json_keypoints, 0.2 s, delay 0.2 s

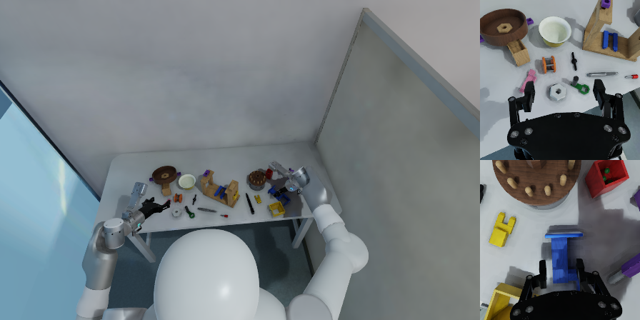R 610 -277 47, 31 27 -91, 66 -75 0, 38. L 480 263 201, 77 -32 -55, -29 -95 15, 71. Camera -57 -51 1142, 63 -3 -78, -3 -100 1
{"right": {"points": [573.1, -309.4, 156.6, 590.8, -255.5, 46.9, 629.2, -299.2, 47.1]}, "left": {"points": [387.1, 301.2, 266.2, 467.1, 220.1, 207.2, 493.0, 305.9, 194.0]}}

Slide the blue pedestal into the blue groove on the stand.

{"right": {"points": [574.9, -306.1, 150.9, 592.1, -252.2, 41.1, 630.5, -296.2, 41.1]}, "left": {"points": [387.1, 301.1, 266.3, 467.1, 220.0, 207.3, 493.0, 305.8, 194.0]}}
